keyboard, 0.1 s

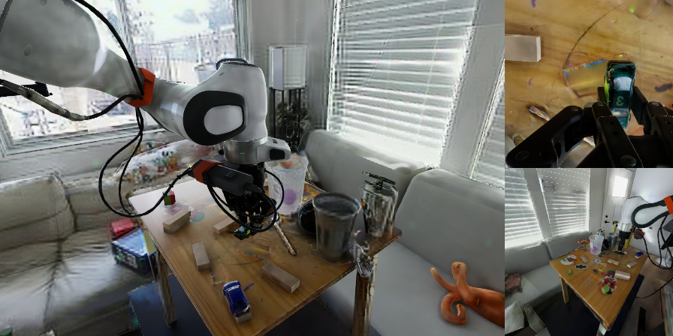R -22 366 530, -1 100 1, -76 -1 65, 28. Camera 416, -1 39 92, 100 4 0

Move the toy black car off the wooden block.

> a1 f3 w1 x28
